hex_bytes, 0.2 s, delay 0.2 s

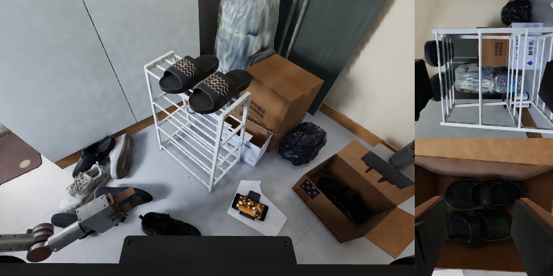R 637 688 333, 26 95 16, 55 -1 -83, 42. L -247 646 232, 82 1 57, -1 100 0, 72. Base. Camera 990, 0 81 59, 100 0 0

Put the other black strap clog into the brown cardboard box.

82280A7DC80080D80069F800800800800800800000800800800
